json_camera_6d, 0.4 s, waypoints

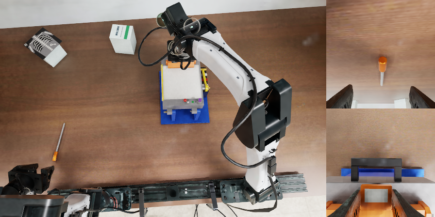R 64 -192 740, 0 -8 100, 100 -2 0, 29. L -406 202 706, 7 -24 97, -99 -10 4, 55. Camera 791, -1 -31 -95
{"right": {"position": [0.064, -0.192, 0.740], "rotation": [-0.025, -0.996, -0.082, 1.000, -0.025, -0.004], "gripper": 0.029}, "left": {"position": [-0.406, 0.202, 0.706], "rotation": [-0.089, 0.966, 0.245, -0.994, -0.103, 0.045], "gripper": 0.055}}

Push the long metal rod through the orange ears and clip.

{"right": {"position": [0.064, -0.192, 0.740], "rotation": [-0.025, -0.996, -0.082, 1.000, -0.025, -0.004], "gripper": 0.000}, "left": {"position": [-0.402, 0.180, 0.761], "rotation": [-0.085, 0.963, 0.256, -0.994, -0.101, 0.048], "gripper": 0.056}}
